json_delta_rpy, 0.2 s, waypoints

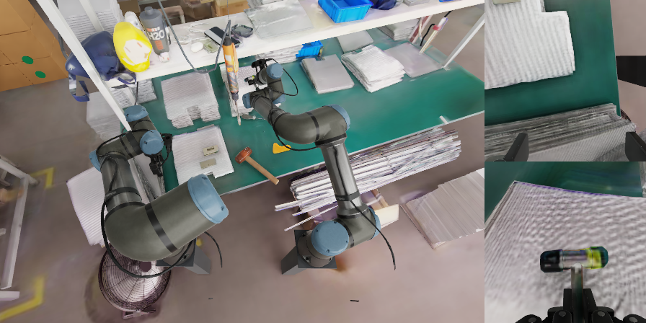R 947 -44 143, 64 31 -71, 44 -90 1, 13. L 309 389 175, -18 -3 -98, -96 -21 18, 87. Camera -192 -1 1055, 52 2 -85, 1 -100 -1

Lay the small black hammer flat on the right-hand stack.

{"right": {"position": {"x": 0.2, "y": 0.1, "z": 0.0}, "grip": 0.61}, "left": {"position": {"x": 0.0, "y": -0.2, "z": -0.1}, "rotation": {"roll": 0.0, "pitch": 0.1, "yaw": -0.1}, "grip": 1.00}}
